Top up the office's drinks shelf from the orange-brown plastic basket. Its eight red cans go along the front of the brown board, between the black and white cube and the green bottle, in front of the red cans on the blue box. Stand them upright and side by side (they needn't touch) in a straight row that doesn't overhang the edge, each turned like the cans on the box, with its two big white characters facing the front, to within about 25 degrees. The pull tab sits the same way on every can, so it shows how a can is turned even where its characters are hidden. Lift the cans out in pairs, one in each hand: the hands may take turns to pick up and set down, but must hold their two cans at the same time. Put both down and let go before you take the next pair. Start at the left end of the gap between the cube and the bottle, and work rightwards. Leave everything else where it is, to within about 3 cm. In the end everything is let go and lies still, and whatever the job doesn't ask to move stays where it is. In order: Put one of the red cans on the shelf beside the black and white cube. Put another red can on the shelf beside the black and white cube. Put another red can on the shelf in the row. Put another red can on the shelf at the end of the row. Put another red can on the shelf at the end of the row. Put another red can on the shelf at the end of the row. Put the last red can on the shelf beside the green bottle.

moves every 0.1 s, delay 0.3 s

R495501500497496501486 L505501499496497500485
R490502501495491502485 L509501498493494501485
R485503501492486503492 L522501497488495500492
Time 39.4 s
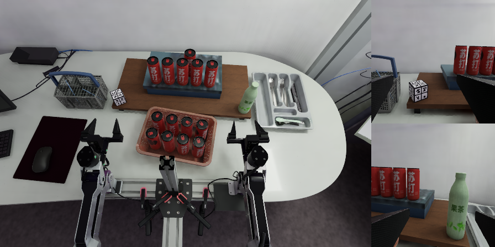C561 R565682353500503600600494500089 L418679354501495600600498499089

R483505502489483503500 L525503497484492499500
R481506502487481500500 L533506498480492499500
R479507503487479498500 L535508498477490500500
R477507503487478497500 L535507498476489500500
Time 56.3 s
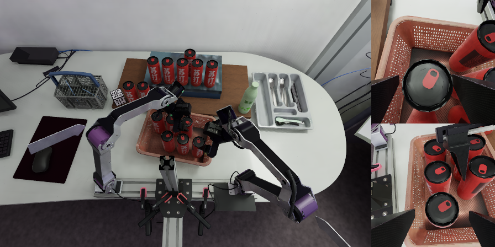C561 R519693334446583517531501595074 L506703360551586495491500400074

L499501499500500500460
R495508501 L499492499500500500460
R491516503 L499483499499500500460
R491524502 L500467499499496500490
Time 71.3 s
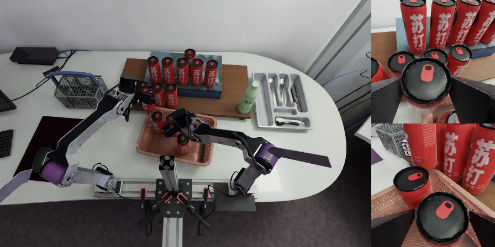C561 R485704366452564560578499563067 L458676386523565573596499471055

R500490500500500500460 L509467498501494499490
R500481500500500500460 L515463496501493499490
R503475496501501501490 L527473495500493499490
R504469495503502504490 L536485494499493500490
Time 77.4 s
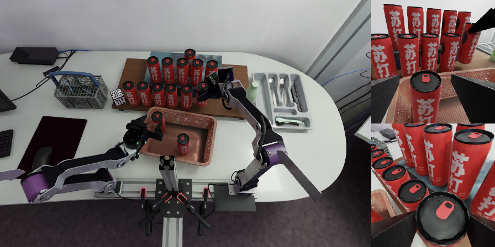C561 R521684398454565560579499561055 L467691362534526590594499465073

hold
hold
hold
hold
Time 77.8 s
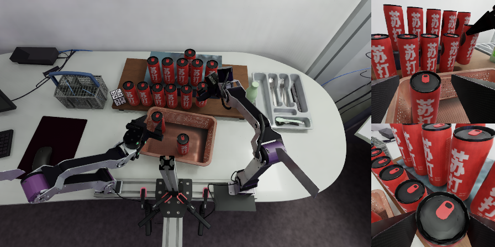C561 R521684398454565560579500561055 L467691362534526590594499465073

hold
R497508500
R492515500
R493520499
R494522498
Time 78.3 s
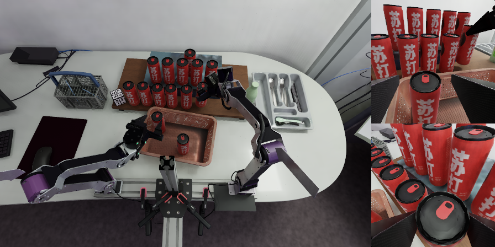C561 R521684398453565560579500562055 L467691362534526590594499465073

R497516498
R498511498
R499506499 L503508507
R499504499 L506516515
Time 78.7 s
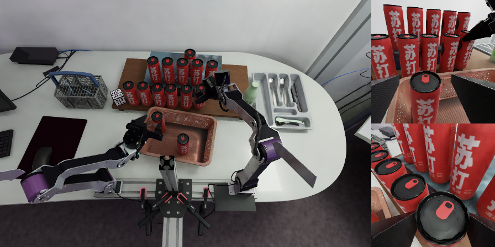C561 R519690399453565560578499562055 L467691362534526590594499465073

R500503499499501500514 L505529517
R500502499499501500512 L505534516498500503500
R501494497499500500509 L503530510497500503500
R504490492 L500526506497500503500
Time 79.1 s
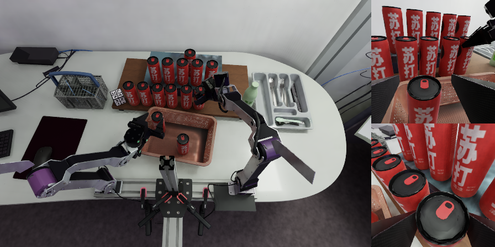C561 R518692399453565560578500562056 L469692366535522591593497465073

R508480488498501499508 L500515503
R510474485499500499508 L499510501
R506481475497498497505 L499506499499500501460
R500491466494495495500 L499503499499499501460
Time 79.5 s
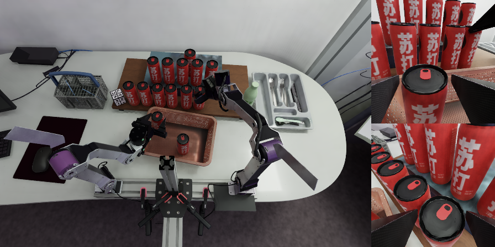C561 R519687398453565560578500562068 L470700370535524591593498464073

R490504451489491491500 L500502499499500501460
R482510441486488488500 L500502500499500501460
R477515437486486486500 L499494500499500501460
R477517438487485485500 L500485499499500501460
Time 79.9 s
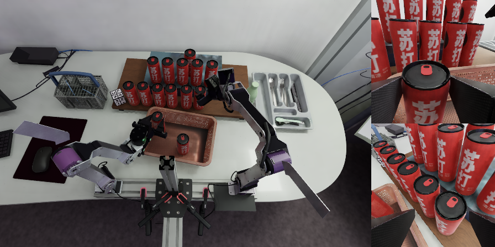C561 R520680387453570554575499566074 L470702370535524591593498464055

R477520437487485484500 L501468500
R477520438488485483500 L503451502502501498490
R479519444490487485500 L507432507505505495490
R482518451491489486500 L510421511506508493490
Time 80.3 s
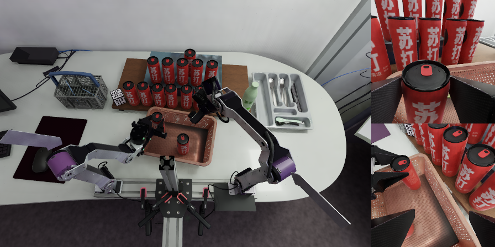C561 R511685364459586532562500579074 L469702369534530589593501464055

R488516462492492488500 L506434520507508494490
R491513472494493490500 L503449527507507495490
R497509485497496494500 L500471529504505496490
R501507494498499496500 L501483529503505497490
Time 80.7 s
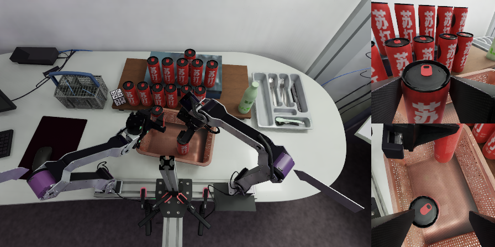C561 R502690344471594516548500588074 L472685371542532585590501456055

R504505497499501497500 L500487519503502498490
R504505498499501497500 L500487510504499498490
R504505498498500497500 L502485503505500498490
R504505498498500497500 L502485502505500498490
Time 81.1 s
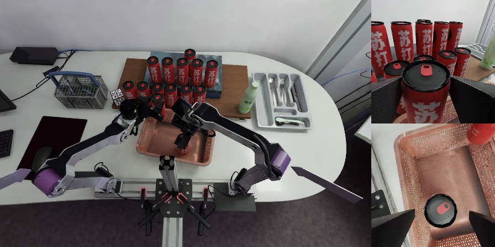C561 R499692339475596512543500590074 L472679380550530581586499448055

R502504498 L502485502504500497490
R501502499 L501485503504500497490
R501502499 L501487502504500498490
L501491501
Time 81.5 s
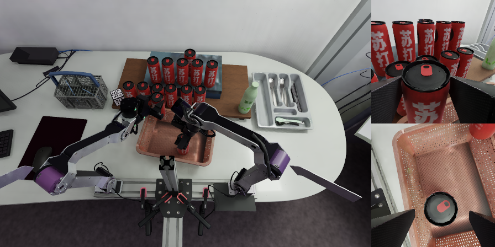C561 R500693339477597511544500590074 L472679381549530582586499448055

L500495500
L500497500
hold
hold
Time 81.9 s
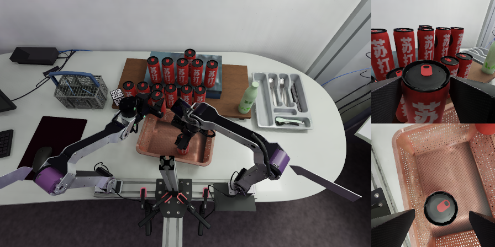C561 R500693339477597511544500590074 L473676381550527582586499448055

hold
hold
R498508501
R496517502
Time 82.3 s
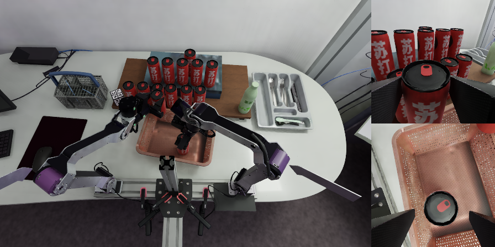C561 R500693338477597511544500590074 L473675381550526583586499448055

R496525502
R497528501
R499522500
R500516499
R500509500
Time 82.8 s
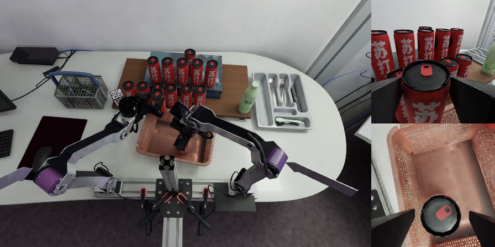C561 R499699339477597511544500590074 L473675381550526583586499448055

R500505500
R500502500500500501460
R500501501500500501460
R500500501500500500460
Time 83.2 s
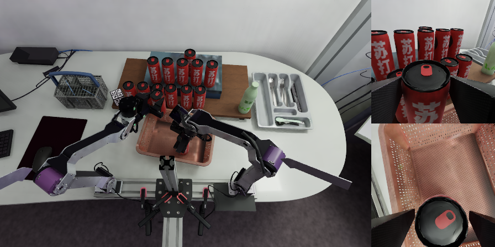C561 R499704339478597511544500590074 L473675381550526583586499448055

R500499500501500500460
R500491500501500500460
R500483501500500500460
R502471502
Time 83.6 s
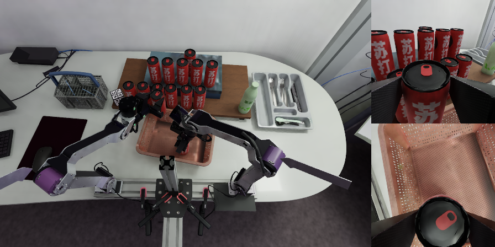C561 R498705339478597510544500590056 L473675381550526583586499448055

R501460506502501503490
R515453513503503504490
R529450518503505504490
R541452522503507504490 L511499499499498500490
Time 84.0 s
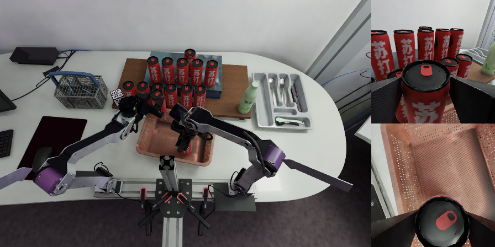C561 R501700338482598508544501590056 L473675381550526583586499448055

R546456523503507504490 L522498498499496500490
R553466525503509503490 L542499496499496500490
R556473526503510502490 L551501496499493500490
R558483526502510502490 L563502495498493500490
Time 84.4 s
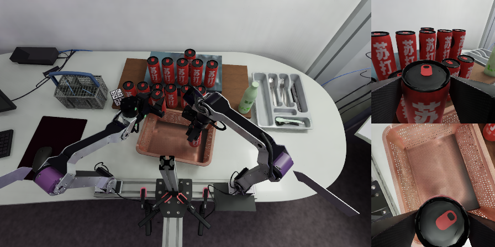C561 R514685344481598510549501587056 L474674382547526584587500451055

R559489526502510502490 L569502495498492501490
R560496526502510501490 L572504497498491501490
R560499526501510501490 L572506498499491501490
R560502526501510501490 L570508504499490502490
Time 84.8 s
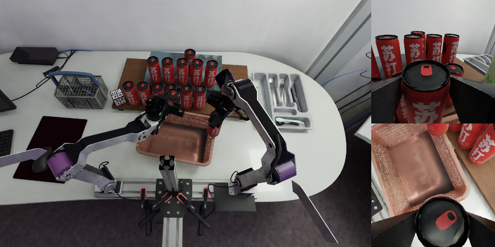C561 R536678353481597513558501581056 L493672380537525590593499463055

R560503526501510501490 L568510509498490502490
R553502524501509501490 L558514519499490502490
R547502522501508501490 L549517527500490502490
R535501518502505501490 L537524533499490502490
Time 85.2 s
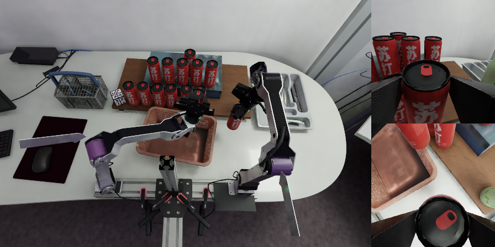C561 R560679362482597515567501574056 L519671380523526594597498477055

R526500514502504500490 L530529536499490501490
R513497512502503500490 L519527532500492501490
R504495512502502500490 L513523525500494502490
R501495508 L505514513499496502490
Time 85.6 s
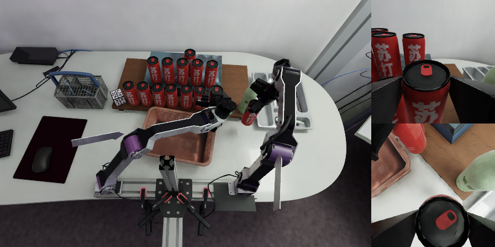C561 R577681369483597516574502567056 L537676389511526596599498489055

R500496504 L501506505
R499496502 L498501501
R499495502 L498500501
R499495502 L497501500
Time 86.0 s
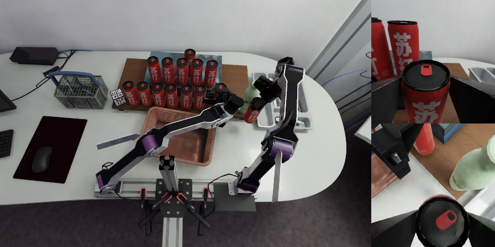C561 R580681372484597516576502566056 L542682397505526596600499495055

R500495502 L498502500
R500496501 L498502500
R499497501
R499498500
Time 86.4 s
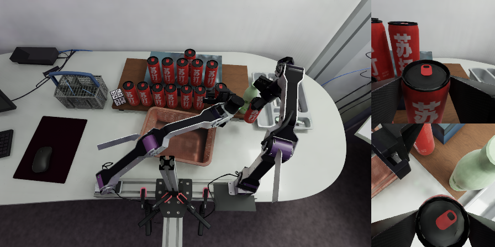C561 R580681372484597517576501566056 L542682397504526596600499496055

hold
hold
hold
hold
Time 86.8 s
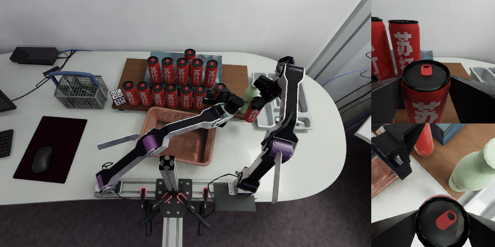C561 R579680372484597518576501566056 L542683397504527596600500496055

L496507501
L492514501
L492519501
L494519500
L498513499
L501508499
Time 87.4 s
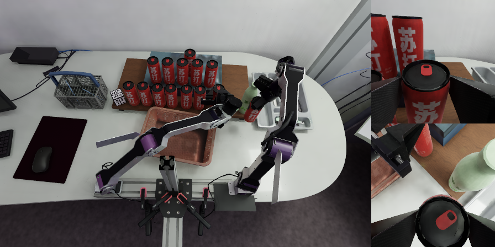C561 R579680372484597518576500566056 L540686397503526596600499497055

L502504500
L502504500
L502504500500501500514
L502504500500501500512
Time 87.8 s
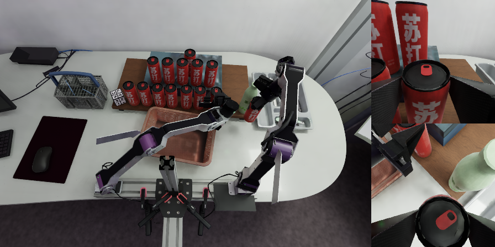C561 R579680372484597518575501566056 L538690397503526596600499497055

L502504500499501501509
L502509500499501503500
L501511500499501503500
L501510499
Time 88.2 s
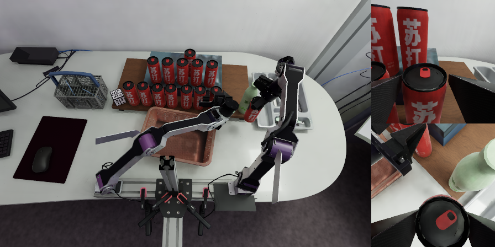C561 R579680372484597518575501566056 L538687397503525597600497497065

L501499496
L501488493
L500476485500501500523
L500465477500500498523
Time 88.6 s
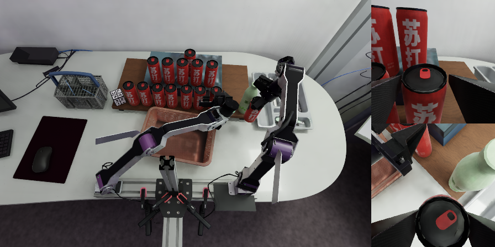C561 R579680372484597518575501566056 L538688397503525597600498497066

L487466473500501498513
L474473475
R487498504500499500490 L453481477498501499500
R474495509500497500490 L439486478497501500500
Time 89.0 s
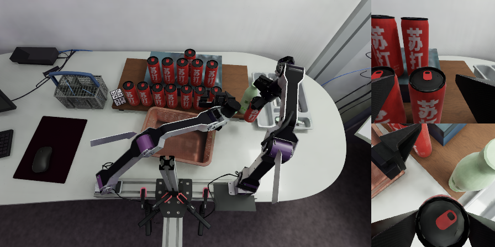C561 R579680372484597518575501566056 L537682392503527596600500497087

R460494521501493500490 L432487479498502500500
R455495530500493500490 L430489481498502499500
R461504538500493499490 L430492481497501499500
R470511542499493499490 L430493482497501500500
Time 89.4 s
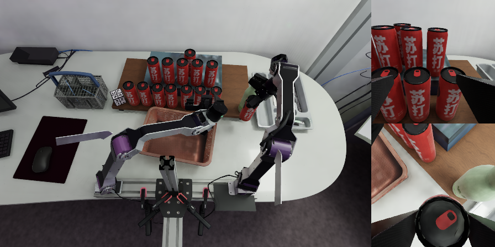C561 R572679374483597518574501567056 L520676384505529596600500495088

R484518536499495499490 L431493483
R495522529500497499490 L430494483498501499500
R501515515 L430495483498502499500
R502506506 L430495483498501499500
